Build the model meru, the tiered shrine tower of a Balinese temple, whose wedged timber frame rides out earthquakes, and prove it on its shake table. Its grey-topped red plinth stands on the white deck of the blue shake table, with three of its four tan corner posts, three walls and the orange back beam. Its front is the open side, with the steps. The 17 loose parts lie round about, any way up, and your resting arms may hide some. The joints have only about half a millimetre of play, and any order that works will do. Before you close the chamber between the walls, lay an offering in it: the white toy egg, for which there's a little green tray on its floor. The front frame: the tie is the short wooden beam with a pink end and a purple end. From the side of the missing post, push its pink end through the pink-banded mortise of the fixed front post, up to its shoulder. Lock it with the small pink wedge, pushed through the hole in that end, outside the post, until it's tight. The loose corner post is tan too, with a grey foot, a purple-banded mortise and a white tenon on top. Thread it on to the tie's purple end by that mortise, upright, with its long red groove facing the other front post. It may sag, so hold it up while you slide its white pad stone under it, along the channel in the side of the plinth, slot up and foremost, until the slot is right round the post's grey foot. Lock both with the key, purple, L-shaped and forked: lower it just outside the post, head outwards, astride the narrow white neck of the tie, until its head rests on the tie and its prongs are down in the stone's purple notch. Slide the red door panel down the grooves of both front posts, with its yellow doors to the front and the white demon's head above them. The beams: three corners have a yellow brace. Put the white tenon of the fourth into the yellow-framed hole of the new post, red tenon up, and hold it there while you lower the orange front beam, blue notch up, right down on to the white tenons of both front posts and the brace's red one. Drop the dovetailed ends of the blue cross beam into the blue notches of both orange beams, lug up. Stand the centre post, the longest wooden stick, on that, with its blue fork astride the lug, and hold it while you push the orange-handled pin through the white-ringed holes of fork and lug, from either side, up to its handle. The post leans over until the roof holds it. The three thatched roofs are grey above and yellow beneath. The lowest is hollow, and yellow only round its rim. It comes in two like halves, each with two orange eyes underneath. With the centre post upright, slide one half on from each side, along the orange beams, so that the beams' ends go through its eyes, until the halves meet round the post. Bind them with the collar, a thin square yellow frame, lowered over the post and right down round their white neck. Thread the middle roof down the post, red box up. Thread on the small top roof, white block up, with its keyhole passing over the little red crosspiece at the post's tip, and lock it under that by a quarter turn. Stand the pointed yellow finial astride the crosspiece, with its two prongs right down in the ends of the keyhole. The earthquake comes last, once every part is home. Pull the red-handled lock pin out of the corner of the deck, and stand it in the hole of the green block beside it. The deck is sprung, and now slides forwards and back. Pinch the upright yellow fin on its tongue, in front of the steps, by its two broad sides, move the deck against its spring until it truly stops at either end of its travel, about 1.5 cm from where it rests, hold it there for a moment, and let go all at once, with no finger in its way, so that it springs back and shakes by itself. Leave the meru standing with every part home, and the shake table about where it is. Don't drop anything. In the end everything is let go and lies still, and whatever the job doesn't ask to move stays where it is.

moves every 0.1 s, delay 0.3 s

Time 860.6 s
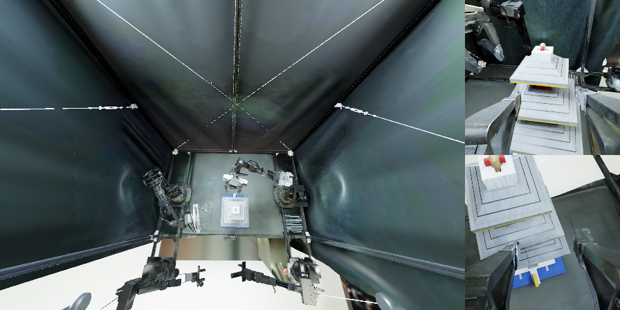C565 R499722287474567430405495531056 L477714254598505517518495402060

R492559552517510492500
R494563554517509491500
R498563556517507491500
R502562556518506491500
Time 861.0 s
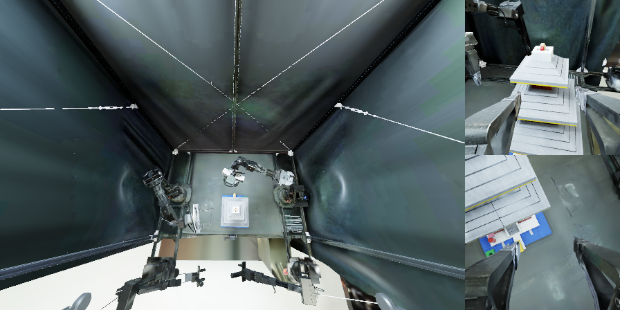C565 R495739303469581450410492542056 L477714254598505517518495402060

R507560557519505490500
R511559556519504490500
R515557558519502489500
R518556559520501488500
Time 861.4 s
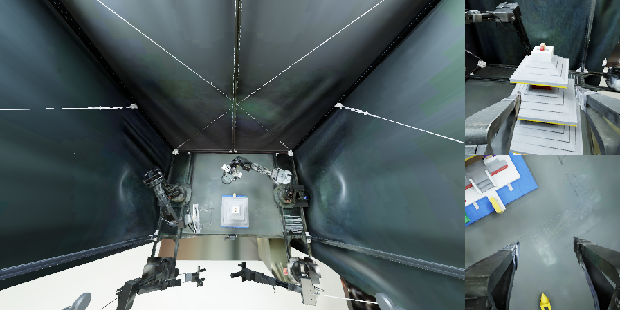C565 R495758321474592472412489547056 L477714254598505517518495402060

R522554559520499487500
R525552559520497487500
R529550559520495486500
R533548558520493485500
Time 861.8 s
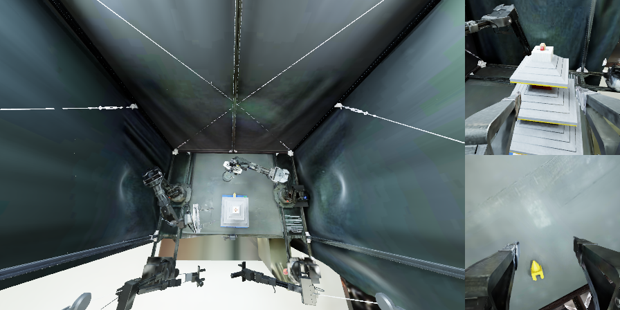C565 R500775340484599495411488544056 L477714254598505517518495402060

R534544550518492484500
R534540543516491484500
R523527526509494488500
R512515513504497493500
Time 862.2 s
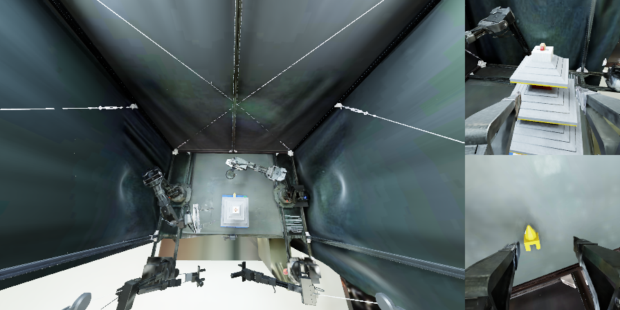C565 R509790359498598518407492535056 L477714254598505517518495402060

R506509506502499496500
R505507504
R504507503
R504506503
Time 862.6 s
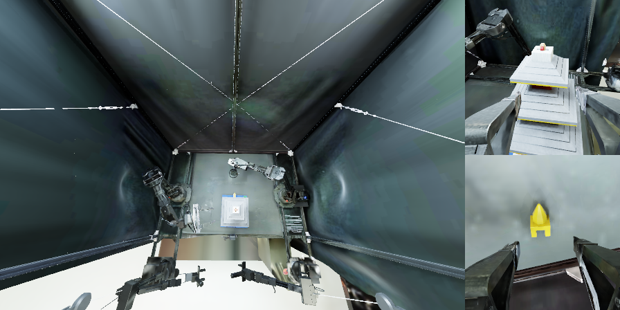C565 R514795365505597525405497530056 L477714254598505517518495402060

R503505502
R502503501
R501502501
hold
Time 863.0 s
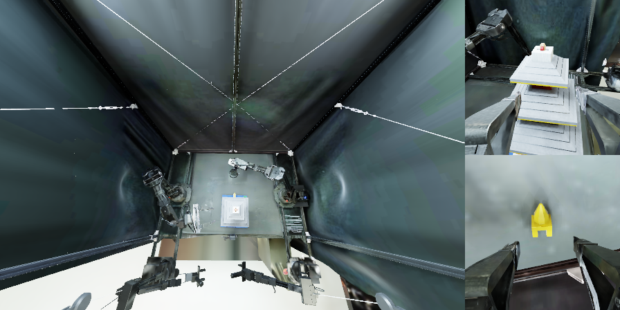C565 R515796365506596526404498529056 L477714254598505517518495402060

hold
hold
hold
hold
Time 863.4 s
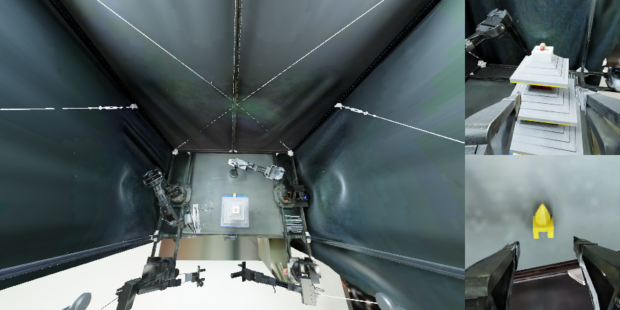C565 R515797366507596526404499529056 L477714254598505517518495402060

R500503502
R498507504500500502500
R499512506
R500514505
R501513504
R500510502
R501509502
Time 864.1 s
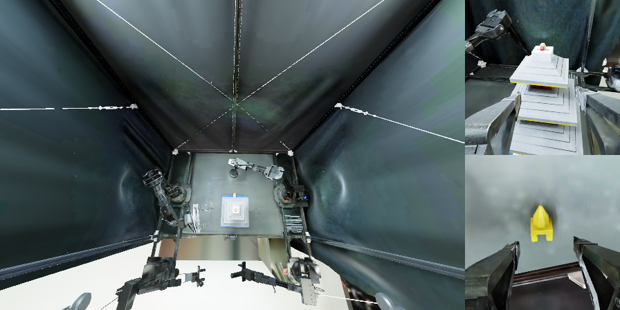C565 R515800367505596526404497529056 L477714254598505517518495402060

R501509501
R501509501
R501508501500500499500
R502508500
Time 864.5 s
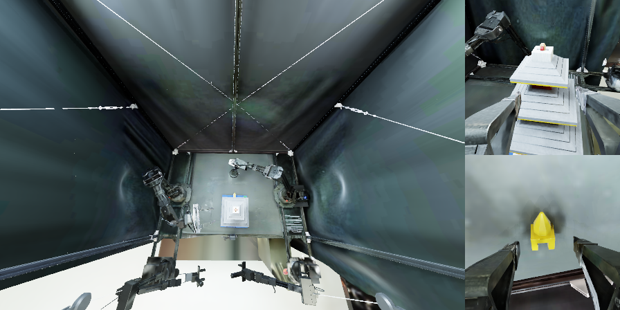C565 R515804368505596526404497529056 L477714254598505517518495402060

R502506501
R500502500
R500500501
hold
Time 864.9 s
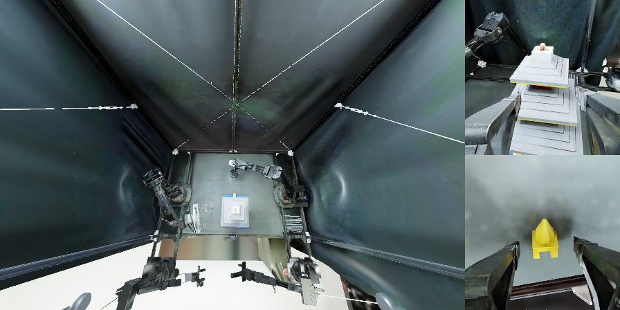C565 R516806368506596526404498528056 L477714254598505517518495402060

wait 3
R500500500500501500460
R500500500500500499460
R500500500500500499469
R499499500500500500487
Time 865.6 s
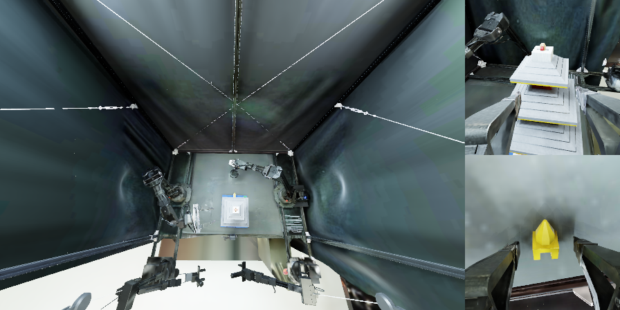C565 R516807368506596526404498529043 L477714254598505517518495402060

R498499500500500500487
R498499500500500500487
R498499500
hold
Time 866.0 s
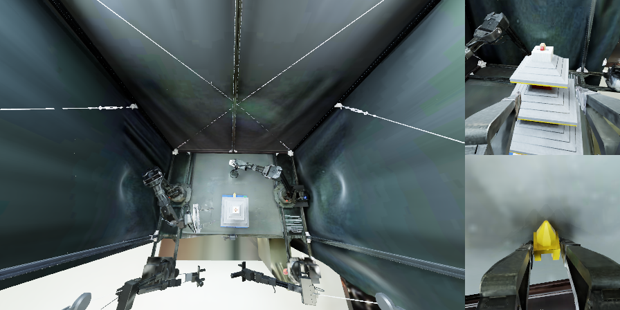C565 R516807368507596526404499529025 L477714254598505517518495402060

R498499500
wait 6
R501491498
R502483496499501499490
R492467490502504504490
R480452485506507509490
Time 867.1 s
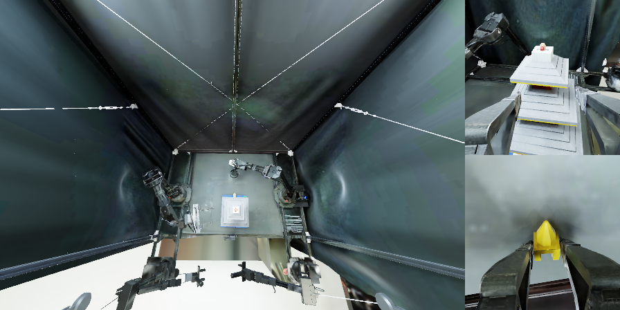C565 R516807368508596526404500529025 L477714254598505517518495402060

R468440473509512516490
R462436463511515520490
R463434457510517524490
R466433455509517525490
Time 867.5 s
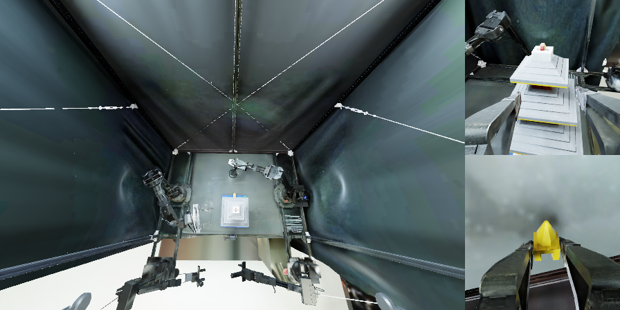C565 R512796364504596529408492540026 L477714254598505517518495402060

R472434455507517527490
R476435454505517527490
R481435451502516529490
R485437450500515529490
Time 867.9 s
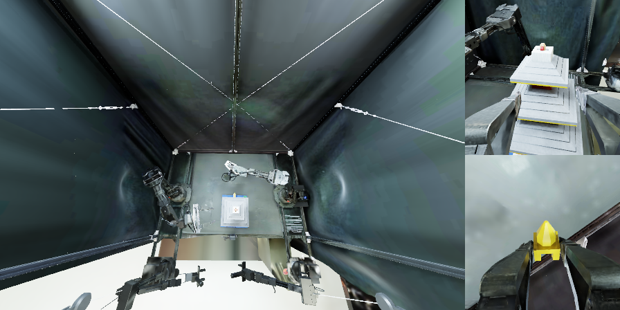C565 R500776349486591540427463558026 L477714254598505517518495402060

R489437448498515530490
R492438448496515530490
R497438448493514531490
R500439448490513531490
